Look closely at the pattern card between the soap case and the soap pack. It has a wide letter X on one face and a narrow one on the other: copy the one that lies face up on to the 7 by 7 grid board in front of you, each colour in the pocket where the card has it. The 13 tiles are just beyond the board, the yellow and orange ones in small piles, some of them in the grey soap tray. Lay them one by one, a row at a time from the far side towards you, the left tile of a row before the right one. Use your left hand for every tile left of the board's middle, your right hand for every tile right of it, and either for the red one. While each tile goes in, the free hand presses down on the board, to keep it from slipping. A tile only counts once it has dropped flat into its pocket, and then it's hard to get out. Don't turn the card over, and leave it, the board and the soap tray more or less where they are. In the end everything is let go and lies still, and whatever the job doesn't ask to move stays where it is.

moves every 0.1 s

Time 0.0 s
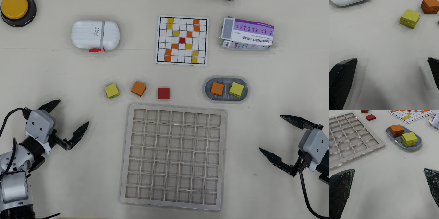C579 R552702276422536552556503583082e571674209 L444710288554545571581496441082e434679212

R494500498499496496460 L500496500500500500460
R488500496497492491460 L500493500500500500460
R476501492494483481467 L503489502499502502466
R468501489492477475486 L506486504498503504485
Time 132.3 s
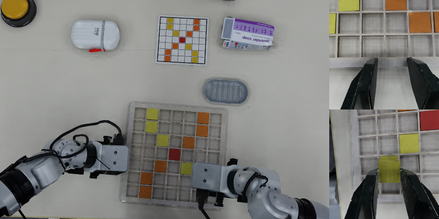C579 R515708248448586497511510599024e569675227 L475714260560580495492500400034e423651232

R499498498 L498504498
R499498499500499501504 L498505498
R498498499 L498505498
R498498500501499501490 L498505498
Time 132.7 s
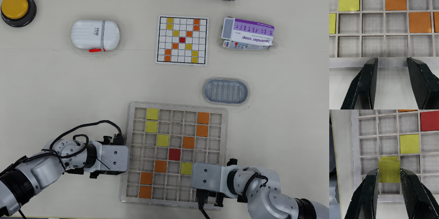C579 R515708248448585497511510599024e570675227 L475714260560580495492500400034e423651232

L498505498
R499499499501500500504 L498504498
L498505498
R499498499501499501490 L498505498
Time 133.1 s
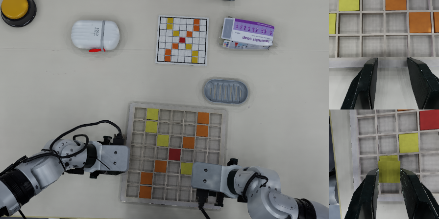C579 R516708249449586498511510599024e569675227 L475714260560580495492500400034e423651232

R498498498 L498505498
R498498499501499501504 L498505498
R499498499 L498505498
R499498499500499500490 L498505498
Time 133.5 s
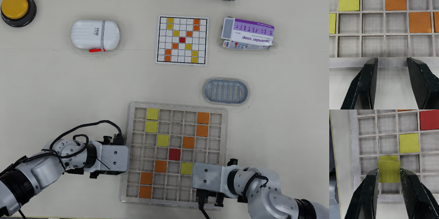C579 R516708248448586498511510599024e570675226 L475714260560580495492500400034e423651232

R498498499 L498505498
R498498499501499501504 L498504498
R498498498 L498505498
R498498499501499501490 L498505498
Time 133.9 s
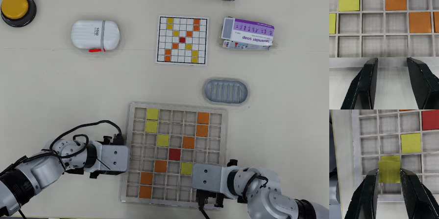C579 R515708248448585497511510599024e569675226 L475714260560580495492500400034e423651232

R499497501 L498504498
R499498500501499500504 L498505498
R498498499 L498505498
R498498499500499501490 L498505498
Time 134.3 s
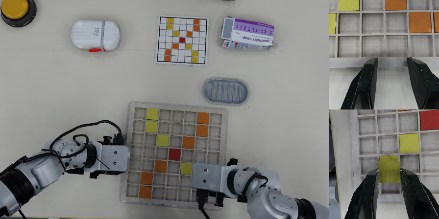C579 R515708248449586497511510599024e569675227 L475714260560580495492500400034e423651232

R498498499 L498504498
R498498499501499501504 L498504498
R499499499 L498505498
R499499499500500501490 L498505498
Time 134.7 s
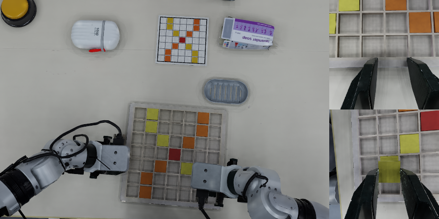C579 R515708248448585497511510599024e569675227 L475714260560580495492500400034e423651232

R499499499 L498505498
R499498500501500500504 L498505498
L498505498
R499499499501499500490 L498504498
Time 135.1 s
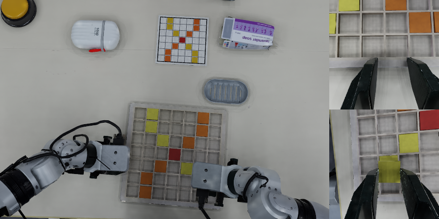C579 R516708249448586498511510599024e569675226 L475714260560580495492500400034e423651232

R498498498 L498504498
R498498499501499501504 L498505498
R497500495 L498505498
R496501492500498501490 L498505498
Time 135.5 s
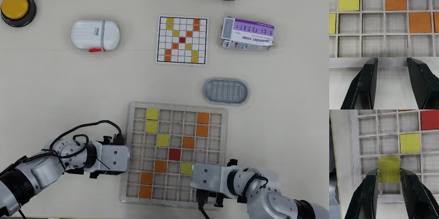C579 R515709248448585497511510599024e569676225 L475714260560580495492500400034e423651232

R493502487501496501490 L498505498
R491502484502496501504 L498505498
R492502484503497500500 L498505498
R495501487504497499490 L498505498
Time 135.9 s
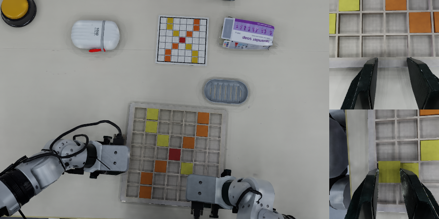C579 R512710242447585495508511599024e564681218 L475714260560580495492500400034e423651232

R497501491503497500490 L498505498
R497501495502498500504 L498504498
R498500498 L498505498
R498500498500499501490 L498505498
